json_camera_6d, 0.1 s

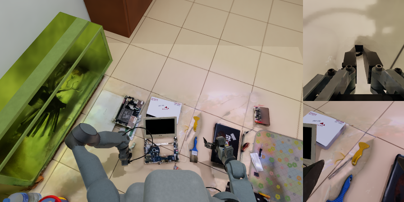R 393 230 1318, -21 -47 86, 97 -22 11, 101. L -179 447 1441, 3 68 73, -100 8 -4, 11. Camera 1538, -1 -42 -91
{"right": {"position": [0.393, 0.230, 1.318], "rotation": [-0.135, -0.856, -0.499, 0.969, -0.219, 0.114], "gripper": 0.101}, "left": {"position": [-0.179, 0.447, 1.441], "rotation": [0.087, 0.728, -0.680, -0.996, 0.083, -0.038], "gripper": 0.011}}

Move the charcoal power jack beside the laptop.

{"right": {"position": [0.393, 0.230, 1.318], "rotation": [-0.135, -0.856, -0.499, 0.969, -0.219, 0.114], "gripper": 0.101}, "left": {"position": [-0.169, 0.461, 1.434], "rotation": [0.343, 0.671, -0.658, -0.932, 0.332, -0.147], "gripper": 0.000}}
